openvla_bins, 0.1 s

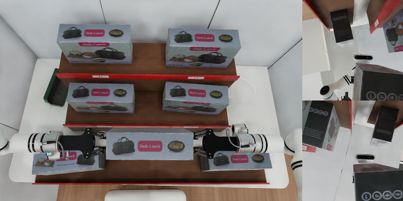R 124 131 646, -100 -1 -2, -1 100 -9, 23. L -135 129 638, 100 1 3, 1 -99 15, 23. Camera 955, 3 -35 -94

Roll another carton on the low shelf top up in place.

128 128 129 124 134 126 101 129 128 128 123 122 130 101
